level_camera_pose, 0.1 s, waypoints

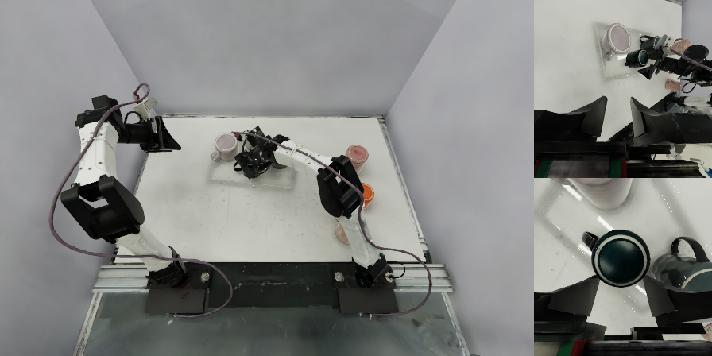R -44 794 523, -34 85 41, 76 -1 65, 84. L -321 615 492, 58 65 50, 81 -53 -24, 46. Camera 858, 0 86 51, 100 0 0
R489699381466585541576499565084 L420654373558565550581447476046

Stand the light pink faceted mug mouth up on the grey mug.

R494686376464584541576500565084 L420654373557565550581447475047
